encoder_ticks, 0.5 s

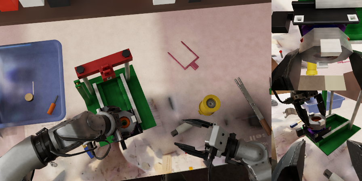R joints 13 -50 -20 -39 49 22 52, 203 -106 128, 40 89 -22, 91 -41 0, 56. L joints -95 68 -72 -26 95 -61 15, 252 42 78, 16 -47 -87, 96 27 3, 62. Camera 107 22 899, 27 -3 -96, -9 -100 0
2194,1484,1826,1604,2600,2302,2644,56,962,2817,1227,1754,3133,1355,2220,62

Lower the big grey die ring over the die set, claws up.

2194,1484,1826,1604,2600,2302,2644,58,969,2816,1204,1756,3153,1376,2235,21
